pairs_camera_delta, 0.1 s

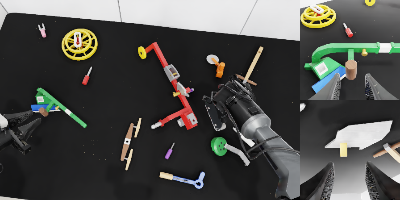R 271 7 777, 46 5 89, -33 -92 23, 36. L -314 49 743, 54 -45 71, 78 58 -23, 29. Camera 800, 0 -36 -93

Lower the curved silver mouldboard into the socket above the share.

R: position x=+10 y=+2 z=+7 rotation rx=-2.6 ry=+1.7 rz=+0.9 grip=+1 | L: position x=+0 y=+0 z=+0 grip=+1
